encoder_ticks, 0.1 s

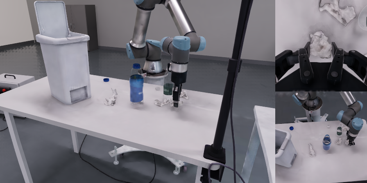R joints 161 -119 -99 -52 91 126, 326 534 35, 0 -1 -100, -82 -57 1, 47. Camera 1030 1127 484, -56 -72 -40, -79 61 0
3877,694,918,1458,3078,3478,47

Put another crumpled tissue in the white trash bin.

3817,711,1009,1352,3078,3418,26
